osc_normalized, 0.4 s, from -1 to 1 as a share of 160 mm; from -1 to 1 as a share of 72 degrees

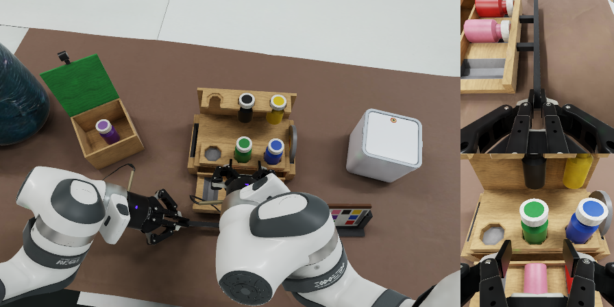R 453 16 141, 78 5 -62, 6 -100 -1, 62. L 321 149 39, 4 -74 -67, -100 -6 0, 11. Camera 181 24 777, 42 4 -91, 13 -99 1

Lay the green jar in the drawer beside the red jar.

[0.001, -0.001, -0.003, 0.000, 0.000, 0.000, -0.44, 0.000, 0.000, 0.000, 0.000, 0.000, 0.000, 1.00]
